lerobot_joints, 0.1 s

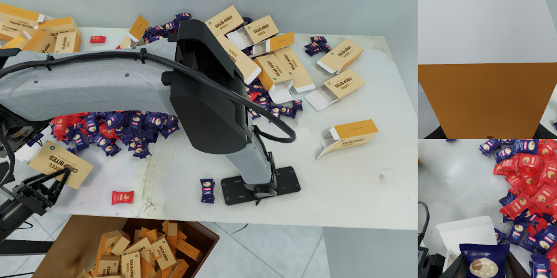R joints 77 112 105 -46 17 28, 160 86 210, 42 49 -76, 70 -71 -7, 28. L joints -94 104 13 75 -49 -52, 103 73 87, 71 -69 -17, -45 -62 64, 40. Camera -121 -246 599, 43 -7 -90, -18 -98 -1
{"right_j1.pos": 77.2, "right_j2.pos": 112.1, "right_j3.pos": 104.9, "right_j4.pos": -46.2, "right_j5.pos": 17.2, "right_j6.pos": 28.3, "right_grip.pos": 29, "left_j1.pos": -94.1, "left_j2.pos": 103.6, "left_j3.pos": 13.3, "left_j4.pos": 75.5, "left_j5.pos": -49.3, "left_j6.pos": -51.8, "left_grip.pos": 41}

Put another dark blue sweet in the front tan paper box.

{"right_j1.pos": 78.3, "right_j2.pos": 113.8, "right_j3.pos": 105.9, "right_j4.pos": -37.4, "right_j5.pos": 17.3, "right_j6.pos": 17.6, "right_grip.pos": 18, "left_j1.pos": -94.1, "left_j2.pos": 103.6, "left_j3.pos": 13.3, "left_j4.pos": 75.5, "left_j5.pos": -49.3, "left_j6.pos": -51.8, "left_grip.pos": 39}
